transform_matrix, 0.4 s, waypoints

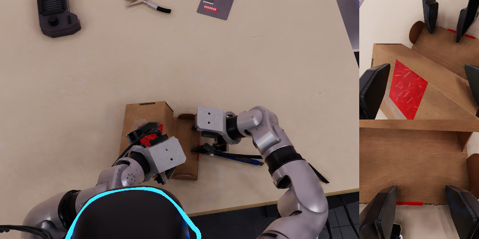R 308 -118 13, 11 72 -68, 99 -16 -1, 51. L 280 -47 83, 57 -51 -64, -82 -31 -48, 81. Camera 23 -39 815, 39 -6 -92, -12 -99 1
right matrix: 0.112 0.988 0.109 0.308 0.673 -0.156 0.723 -0.118 0.731 -0.007 -0.682 0.013; gripper: 0.051
left matrix: -0.045 -0.817 0.575 0.280 -0.801 -0.314 -0.509 -0.047 0.596 -0.483 -0.641 0.083; gripper: 0.081

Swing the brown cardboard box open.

right matrix: 0.154 0.983 0.096 0.302 0.689 -0.176 0.703 -0.124 0.708 -0.042 -0.705 0.002; gripper: 0.052
left matrix: -0.050 -0.787 0.614 0.290 -0.711 -0.404 -0.576 -0.003 0.702 -0.466 -0.539 0.121; gripper: 0.082
